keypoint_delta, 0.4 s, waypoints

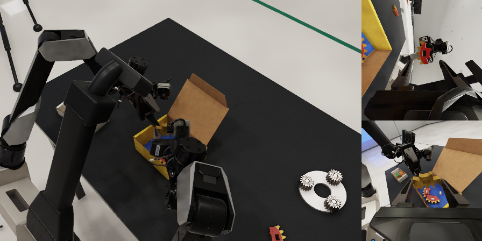R -35 768 618, -20 20 96, 96 24 15, 69. L -65 770 669, 59 -5 -80, 1 -100 7, 64. Camera 964, 0 76 65, 100 0 0

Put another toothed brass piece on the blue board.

R492504510525491505472479499 L498504502499493502500493496
